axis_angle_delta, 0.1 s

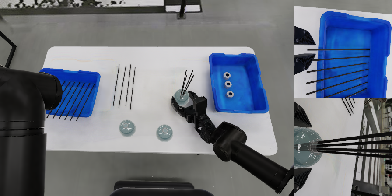R 524 -131 21, 84 35 -41, 38 -92 0, 80. L 377 507 129, 40 -9 -91, -6 -100 7, 17. Camera 151 -1 856, 39 4 -92, 3 -100 -3

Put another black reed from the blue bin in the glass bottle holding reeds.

right position: 0.0 0.0 0.0; gripper: 6.0
left position: 0.3 -0.1 -1.4; rotation: -0.21 -0.74 0.63 0.3; gripper: 1.7
